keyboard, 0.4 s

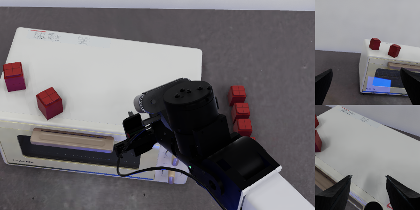R 39 655 426, -40 58 71, 87 -1 49, 48. L -284 648 230, 18 4 98, 97 -20 -17, 93. Camera 921, 7 83 56, 100 -9 0

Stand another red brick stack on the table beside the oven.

R> a53 r3 w2 k2 q4 l1
